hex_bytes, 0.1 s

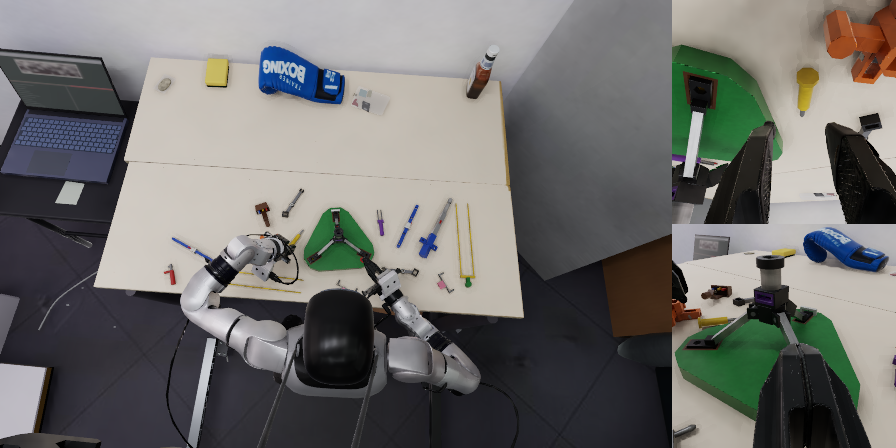R 94 1001 249, -58 4 81, 81 -1 58, 0. L -117 1016 298, 28 89 36, -82 3 57, 28. Camera 1079, 1 94 33, 100 -1 0

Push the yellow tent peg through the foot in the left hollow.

800800800800800800FFF8058108177EF80F81AAB0
